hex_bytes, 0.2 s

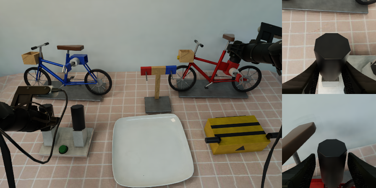R 349 376 575, -3 52 85, 96 25 -12, 55. L -298 453 328, 3 84 54, 100 -1 -4, 36. Camera 541, -2 72 70, 100 2 0

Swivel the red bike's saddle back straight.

8008008008008008007098227EE7EC80C7FD808FFF
